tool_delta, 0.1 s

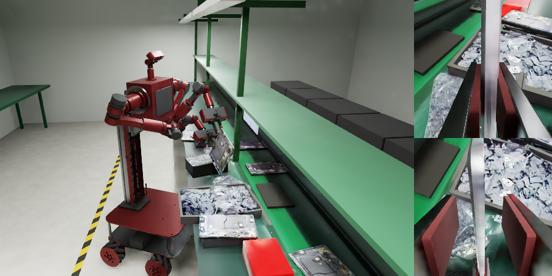R 73 568 1678, 30 75 -59, -87 -3 -49, 31. L 46 685 1719, 44 37 -82, -87 -4 -49, 8. Camera 911, 0 34 94, 100 0 0

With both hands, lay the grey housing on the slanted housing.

R505500485500500500499 L505501499500501500492
